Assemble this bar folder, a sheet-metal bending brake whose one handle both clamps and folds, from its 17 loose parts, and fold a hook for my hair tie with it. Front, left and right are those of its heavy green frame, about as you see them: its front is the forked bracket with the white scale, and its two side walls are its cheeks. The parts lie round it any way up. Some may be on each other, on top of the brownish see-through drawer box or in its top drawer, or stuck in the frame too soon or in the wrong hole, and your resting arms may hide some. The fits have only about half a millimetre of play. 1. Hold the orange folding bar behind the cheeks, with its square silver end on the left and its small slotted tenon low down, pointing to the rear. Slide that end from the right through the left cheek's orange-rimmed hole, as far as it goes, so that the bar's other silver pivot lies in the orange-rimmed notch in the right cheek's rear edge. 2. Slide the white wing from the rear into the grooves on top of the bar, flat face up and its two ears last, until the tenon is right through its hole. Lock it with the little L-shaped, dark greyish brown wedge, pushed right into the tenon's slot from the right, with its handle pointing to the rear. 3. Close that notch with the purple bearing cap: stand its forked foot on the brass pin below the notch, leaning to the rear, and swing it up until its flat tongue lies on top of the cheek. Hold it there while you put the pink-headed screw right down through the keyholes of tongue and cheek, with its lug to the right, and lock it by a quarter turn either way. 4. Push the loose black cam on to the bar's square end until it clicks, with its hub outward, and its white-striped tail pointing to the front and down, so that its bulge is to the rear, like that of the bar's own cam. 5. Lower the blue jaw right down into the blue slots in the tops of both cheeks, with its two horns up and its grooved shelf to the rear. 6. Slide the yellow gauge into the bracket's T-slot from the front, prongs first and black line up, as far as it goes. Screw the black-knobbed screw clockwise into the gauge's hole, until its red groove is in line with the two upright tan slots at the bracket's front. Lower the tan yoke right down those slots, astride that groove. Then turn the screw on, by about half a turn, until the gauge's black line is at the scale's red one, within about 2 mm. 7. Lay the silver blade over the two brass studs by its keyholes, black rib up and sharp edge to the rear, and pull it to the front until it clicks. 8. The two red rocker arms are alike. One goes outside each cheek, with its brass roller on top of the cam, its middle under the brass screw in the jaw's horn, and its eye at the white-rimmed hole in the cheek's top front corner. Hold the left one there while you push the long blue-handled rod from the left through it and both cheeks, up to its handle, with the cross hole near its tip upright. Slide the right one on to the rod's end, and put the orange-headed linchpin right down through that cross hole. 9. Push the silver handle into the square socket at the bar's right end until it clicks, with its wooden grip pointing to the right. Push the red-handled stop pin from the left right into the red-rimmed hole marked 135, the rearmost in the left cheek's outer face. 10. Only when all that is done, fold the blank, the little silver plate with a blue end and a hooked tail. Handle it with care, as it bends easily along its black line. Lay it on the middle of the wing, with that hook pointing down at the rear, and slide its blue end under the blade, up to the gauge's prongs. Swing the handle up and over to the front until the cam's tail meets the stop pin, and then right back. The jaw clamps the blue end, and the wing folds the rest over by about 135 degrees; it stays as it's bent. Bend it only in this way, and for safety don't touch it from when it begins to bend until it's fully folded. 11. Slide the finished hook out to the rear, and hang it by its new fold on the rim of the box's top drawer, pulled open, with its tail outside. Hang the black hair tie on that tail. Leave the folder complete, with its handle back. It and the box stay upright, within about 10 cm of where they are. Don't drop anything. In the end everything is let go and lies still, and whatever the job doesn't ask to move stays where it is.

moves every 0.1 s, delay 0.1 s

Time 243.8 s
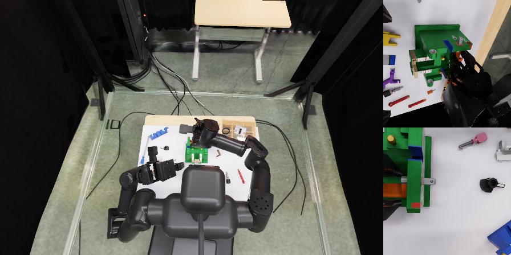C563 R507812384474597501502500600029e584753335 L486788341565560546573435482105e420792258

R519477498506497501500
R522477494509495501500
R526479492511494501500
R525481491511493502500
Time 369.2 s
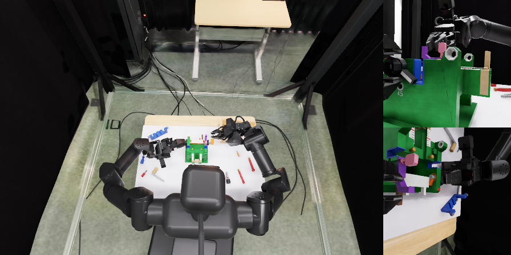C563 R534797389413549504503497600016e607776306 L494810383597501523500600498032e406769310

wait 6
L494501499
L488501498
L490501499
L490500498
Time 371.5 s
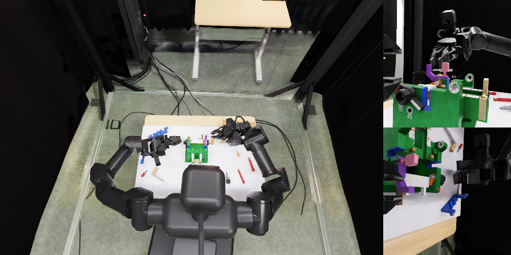C563 R534797389413549504503497600016e607776306 L487797383597502525499600497032e398763306

L482490538498484501500e496500493
L473489547495479501500e495499492
L463489553493475500500e494499491
L452493553489474500500e494498490
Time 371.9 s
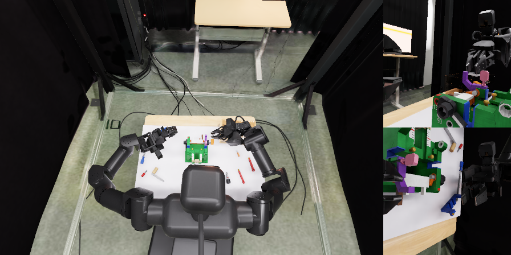C563 R534797389413549504503497600016e607776306 L478794400587505549499600492032e396762304

L442498550484473500500e493498489
L434504543479472499500e492497488
L432512531475473496500e492496487
L434519516472475494500e492496487
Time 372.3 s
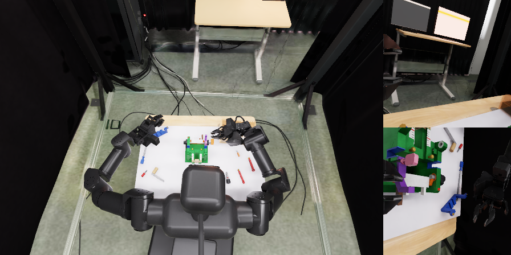C563 R534797389413549504503497600016e607776306 L454795420562523575507594466032e394761300

L441525501468479492500e492496487
L452527487466482489500e493495488
L463526475467486487500e493494489
L477523466468490485500e493494489
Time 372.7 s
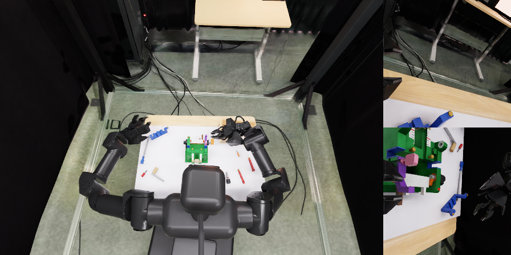C563 R534797389413549504503497600016e607776306 L430807417545556570536560429032e390759295

L488518461469493484500e494495491
L498511460472495485500e495495492
L503505462476497486500e495495493
L507500467481499487500e496496494
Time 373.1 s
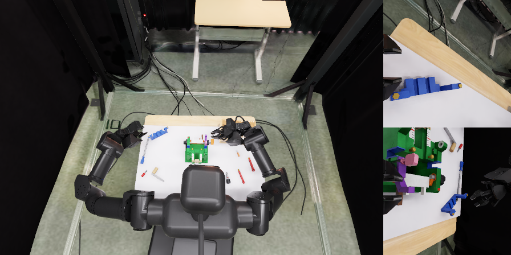C563 R534797389413549504503497600016e607776306 L428813400555570546550517415032e388757292

L506498475486500491500e497497496
L504498485492500495500e498498497
L501499494497500498500e499499499
hold
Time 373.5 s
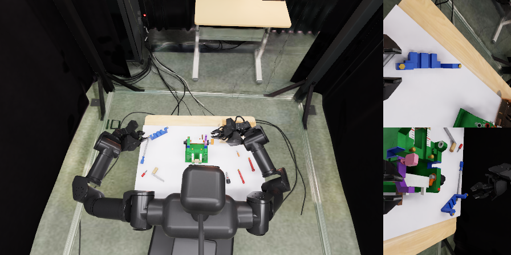C563 R534797389413549504503497600016e607776306 L430813394561570537551501414032e387756290

hold
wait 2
L503505502
L507509504
L510511505
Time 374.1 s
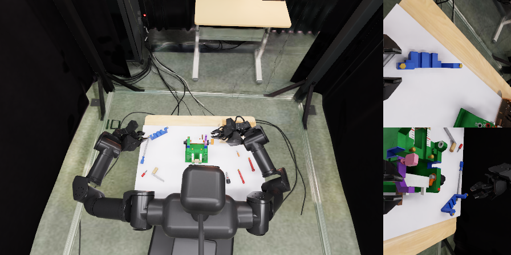C563 R534797389413549504503497600016e607776306 L431814394561571536551500414032e388757291

L509510506
L509509506
L509510506
L509511506
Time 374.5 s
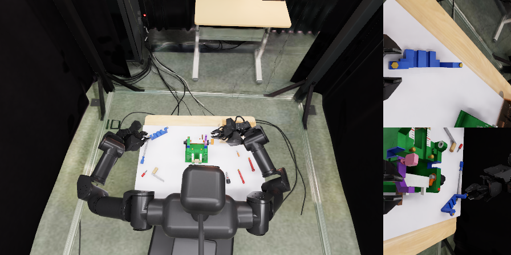C563 R534797389413549504503497600016e607776306 L434818396561571536551500414032e390761293

L509510506
L509509506
L506506505
L504504503
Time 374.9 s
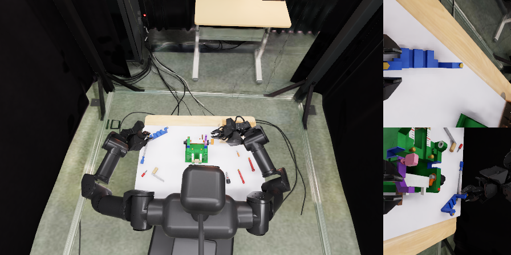C563 R534797389413549504503497600016e607776306 L437822398561571536551500414032e393764295

L502501502
L502500501
L502500501500500500468
L502500501500500500468
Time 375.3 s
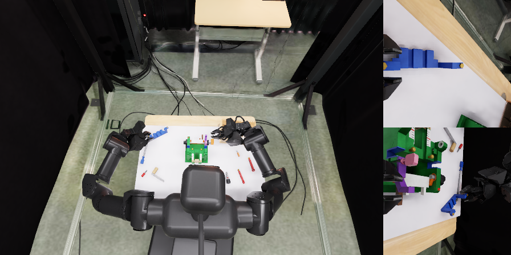C563 R534797389413549504503497600016e607776306 L437823398561571536551500414021e394764295

L501500501500500500480
L501500501500500500490
L501500501500500500489
L501500501500500500489
L501494501
L501489500
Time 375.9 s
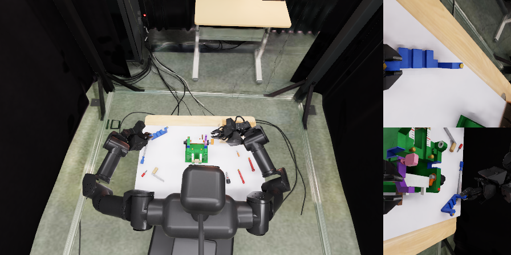C563 R534797389413549504503497600016e607776306 L438822398561571536551500414012e393764296

L501485501
L501483502
L508476499
L514469495
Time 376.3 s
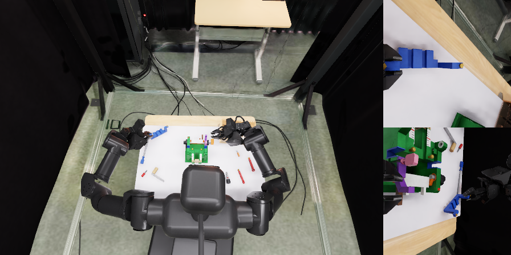C563 R534797389413549504503497600016e607776306 L438818398561571536551499414012e392762296

L518465495
L518466494
L512478497
L504490500
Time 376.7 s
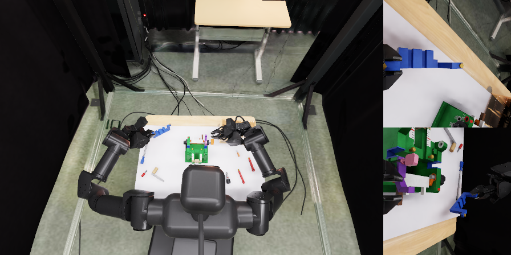C563 R534797389413549504503497600016e607776306 L444806395561571536551499414012e390759295

hold
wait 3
L513493498501504499490e502500504
L545476490500513497490e506501514
L579455477500524496490e512500528
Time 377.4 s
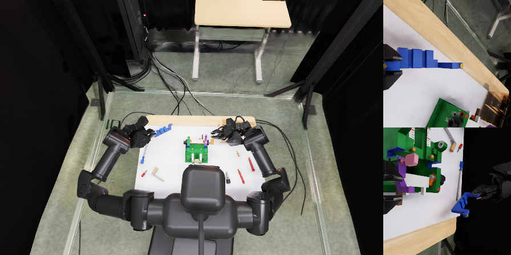C563 R534797389413549504503497600016e607776306 L451801393564570531545498411012e391758298

L595440464502531498490e515496537
L589440453503532501490e516491539
L569450452503528503490e515488534
L540469466502519503490e510490523
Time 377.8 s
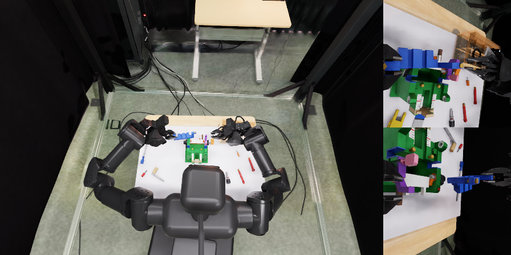C563 R534797389413549504503497600016e607776306 L485779375572569502504499400012e396756309

L515488487501508502490e505495510
L503498498
hold
hold
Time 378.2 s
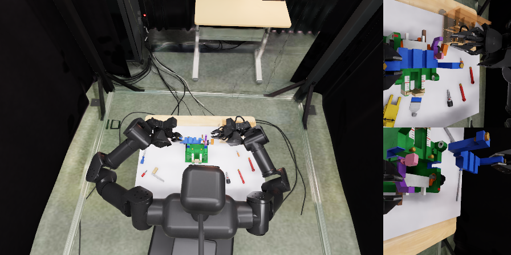C563 R534797389413549504503497600016e607776306 L489776372571571498497500400012e399755314

hold
L512516501e506509502
L532547501e518524504
L538557496e520529503
L521534492e511516500
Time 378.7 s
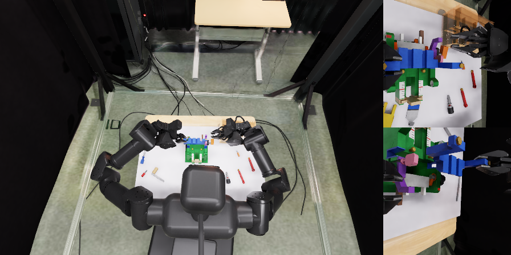C563 R534797389413549504503497600016e607776306 L496786373571571499498501400012e402759315

L505508498
hold
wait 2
L499501502
L499502502
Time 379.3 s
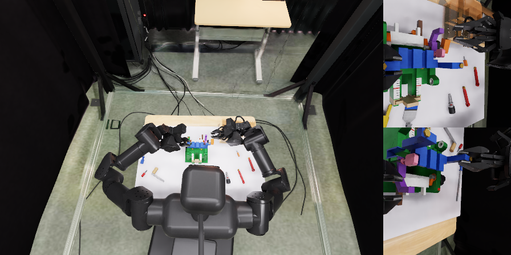C563 R534797389413549504503497600016e607776306 L500792372571571498497499400012e404763315

L499503502
L500503501
L500504501
L500503501
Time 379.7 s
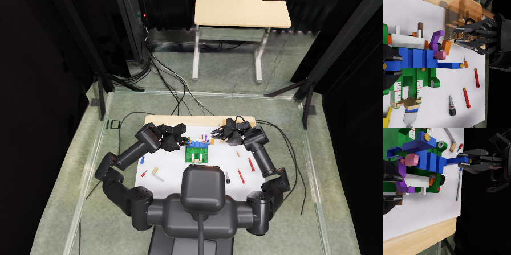C563 R534797389413549504503497600016e607776306 L499793373571571498497500400012e404763315

L500503501
L500503501
L500503500
L500503501
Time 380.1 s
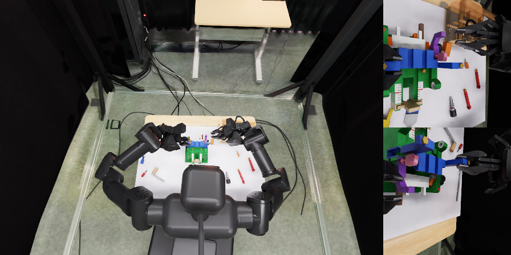C563 R534797389413549504503497600016e607776306 L499793373571571498497500400012e405763315

L500504501
L500504500
L500503499
L500503499
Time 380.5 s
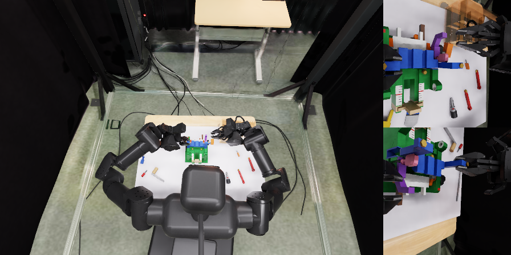C563 R534797389413549504503497600016e607776306 L499794374571571498497500400012e405763315

L500503499
L500503499
L500503499
L500504499
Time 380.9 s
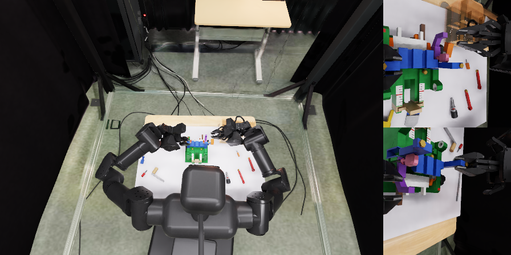C563 R534797389413549504503497600016e607776306 L499795374571571498497500400012e405763315

L500504499
L500504499
L500504499
L500505499
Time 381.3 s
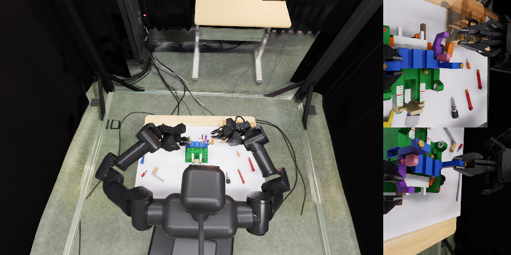C563 R534797389413549504503497600016e607776306 L499796374571571498497500400012e405764315

L500505499
L500505499
L500504500
L500504500
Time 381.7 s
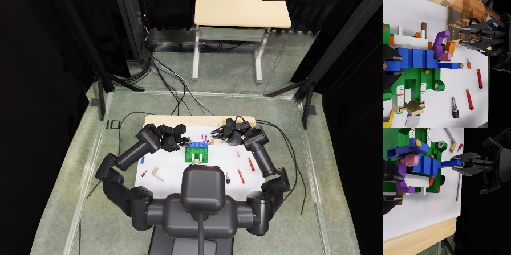C563 R534797389413549504503497600016e607776306 L499797374571570498497500400012e405764314

L499505500
L499506500
L500500500
hold
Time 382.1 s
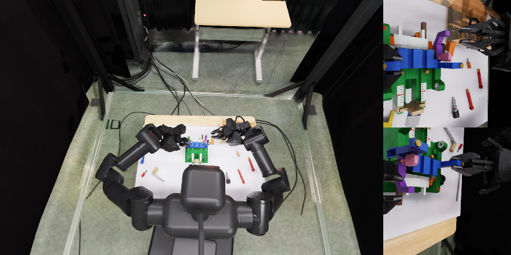C563 R534797389413549504503497600016e607776306 L499797374571570498497500400012e405764314

hold
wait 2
L500499500
L500498500
hold
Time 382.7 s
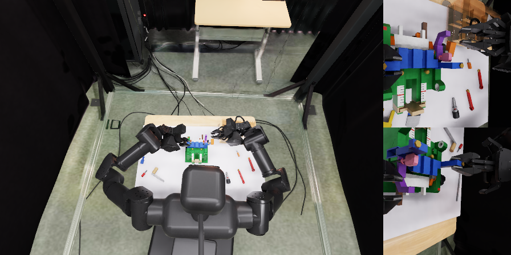C563 R534797389413549504503497600016e607776306 L499797374571571498497500400012e405764314

L500499500501501500490
L500501500
L500502500
L499503500
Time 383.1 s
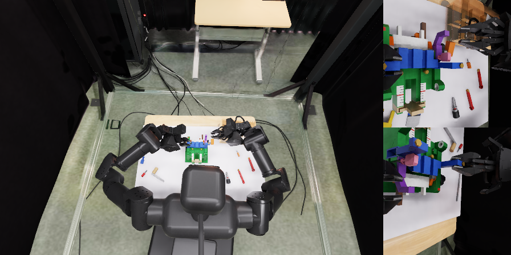C563 R534797389413549504503497600016e607776306 L499796374571571498496501400012e405764315

L499505500
L499506500
L499507500
L500500500
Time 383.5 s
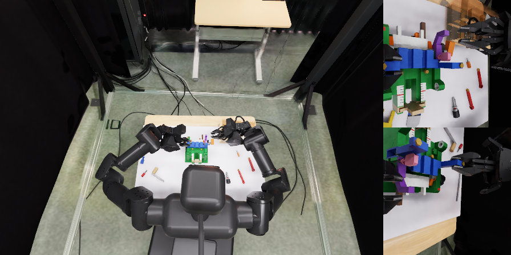C563 R534797389413549504503497600016e607776306 L499797374571570498496501400012e405764314

hold
hold
hold
hold
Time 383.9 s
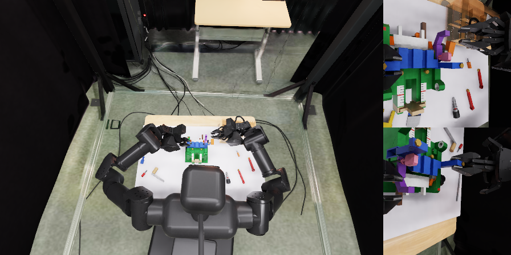C563 R534797389413549504503497600016e607776306 L499797374571571498496501400012e405764314

L500499500
L500498500
L499498500
hold
L499500500
L499502500
L499503500
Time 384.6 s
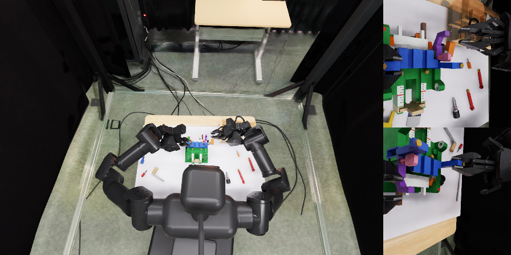C563 R534797389413549504503497600016e607776306 L499796374571571498496501400012e405764315

L499504499
L499505500
L499505500
L499505500
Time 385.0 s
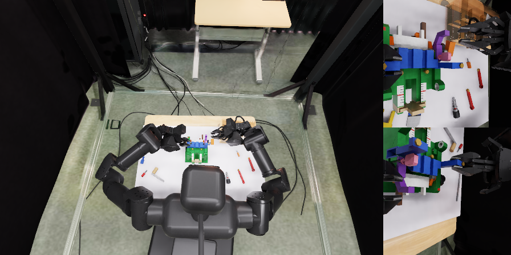C563 R534797389413549504503497600016e607776306 L499797374571570498496501400012e405764314

L500500500
hold
hold
hold
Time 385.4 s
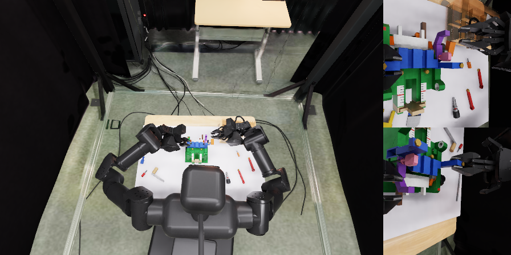C563 R534797389413549504503497600016e607776306 L499797374571571498496501400012e405764314

hold
L500499500
L500498500
L499498500
hold
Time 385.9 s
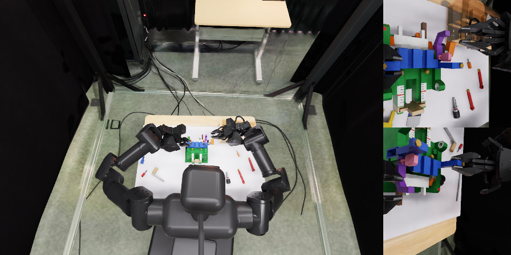C563 R534797389413549504503497600016e607776306 L499797374571571498496501400012e405764315

L499500500
L499501500
L499503500
L499504500
L499504500
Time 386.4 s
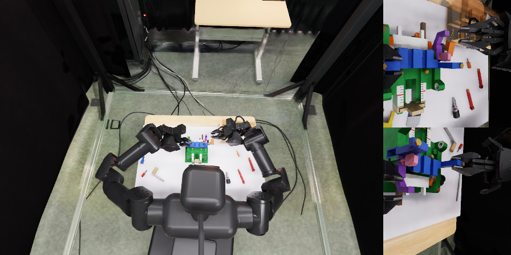C563 R534797389413549504503497600016e607776306 L499797374571571498496501400012e405764314

L499505500
L499506501
L500500500
hold
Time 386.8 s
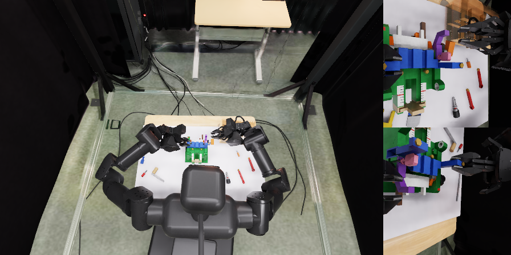C563 R534797389413549504503497600016e607776306 L499797374571570498496501400012e405764314

hold
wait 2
L500499500
L500498500
L499498500
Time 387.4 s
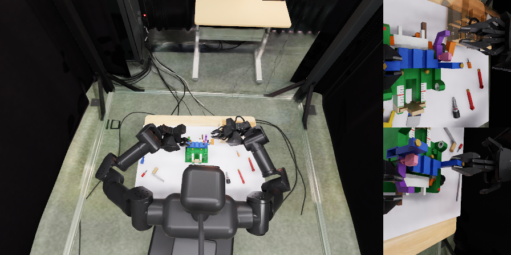C563 R534797389413549504503497600016e607776306 L499797374571571498496501400012e405764314

L499498499
L499500499
L499501500
L499503500
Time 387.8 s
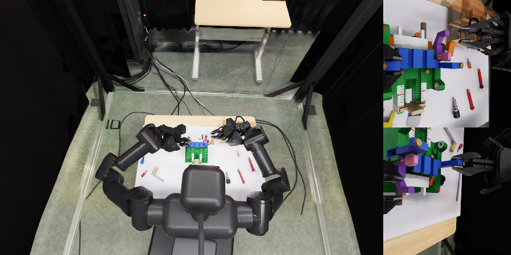C563 R534797389413549504503497600016e607776306 L499796374571571498496501400012e405764314

L499504500
L499504499
L499504500
L499505500
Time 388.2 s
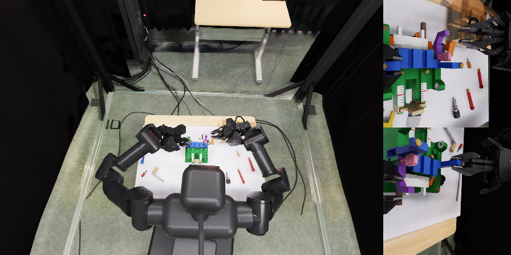C563 R534797389413549504503497600016e607776306 L499797374571571498496501400012e405764314

L499506500
L499507500
L500500500
L500500500
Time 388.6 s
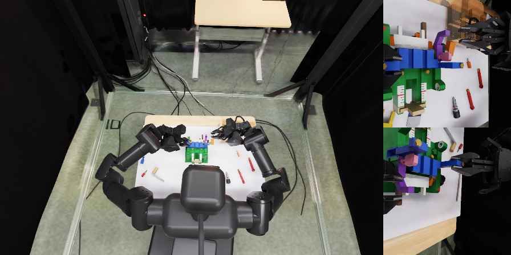C563 R534797389413549504503497600016e607776306 L499797374571570498496501400012e405764314

hold
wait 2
L500498500
L500497500
L500497500
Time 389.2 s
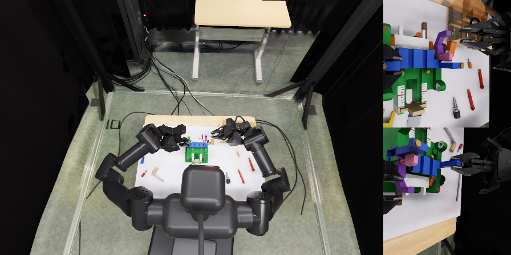C563 R534797389413549504503497600016e607776306 L499797374571571498496501400012e405764314

L500498500
L499498500
L499499500
L499501500
L499502500
L499504500
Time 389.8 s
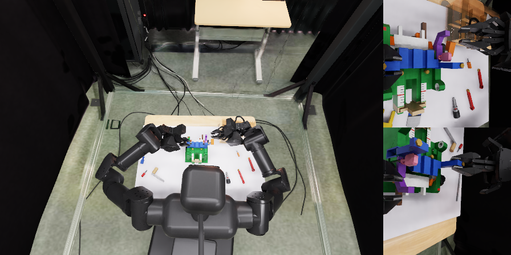C563 R534797389413549504503497600016e607776306 L499797374571571498496501400012e405764314

L499505500
L499505500
L499505500
L500500500
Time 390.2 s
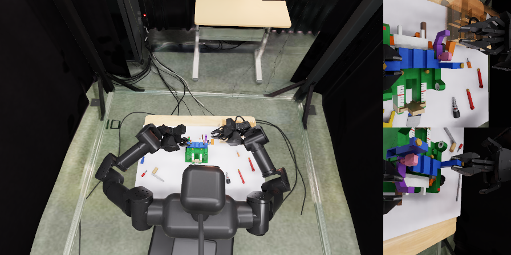C563 R534797389413549504503497600016e607776306 L499797374571570498496501400012e405764314

hold
hold
hold
hold
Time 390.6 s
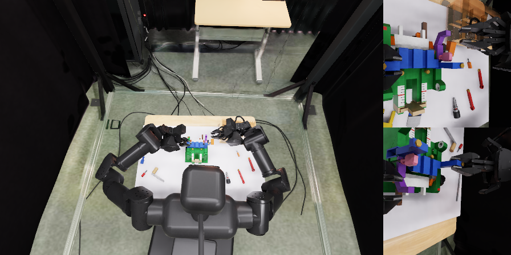C563 R534797389413549504503497600016e607776306 L499797374571571498496501400012e405764314

L500499500
L500498500
hold
L500498500
L499498500500500501490
L499500500
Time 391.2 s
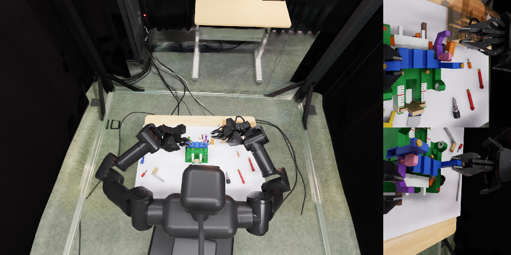C563 R534797389413549504503497600016e607776306 L499797374570571498496501400012e405764315

L500502500
L500504500
L500504500
L499504500
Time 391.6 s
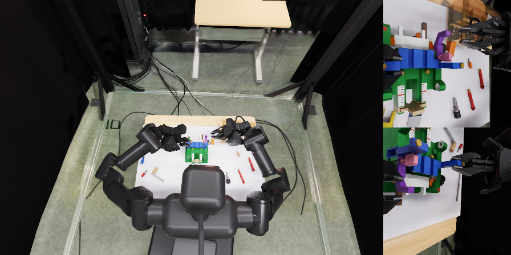C563 R534797389413549504503497600016e607776306 L499797374570571498496501400012e405763315

L499504500
L499505500
L499506500
L500500500
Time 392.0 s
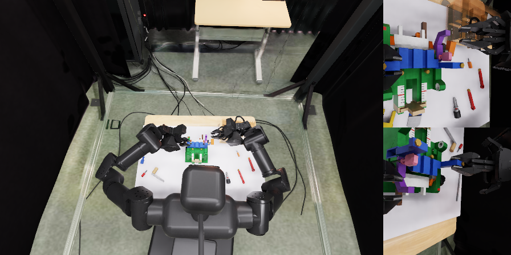C563 R534797389413549504503497600016e607776306 L499797374570571498496501400012e405764315

hold
hold
hold
hold
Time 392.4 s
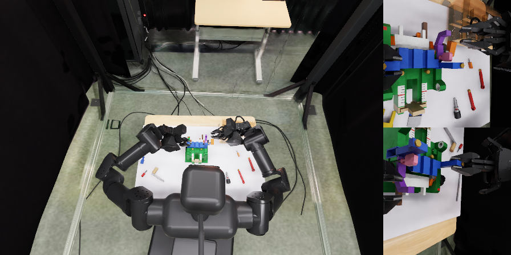C563 R534797389413549504503497600016e607776306 L499797374570571498496501400012e405764315

L500499500
L500498500
L499498501
L499499501
L499500501
L499502501
L499503500
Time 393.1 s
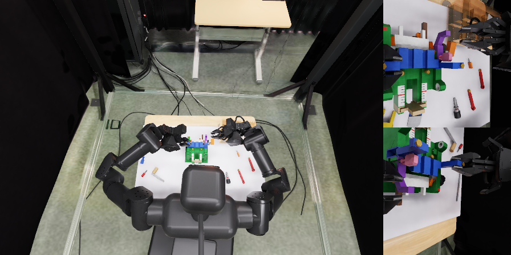C563 R534797389413549504503497600016e607776306 L499797374570571498496501400012e405763315

L499504501
L499505501
L499505501
L500500500
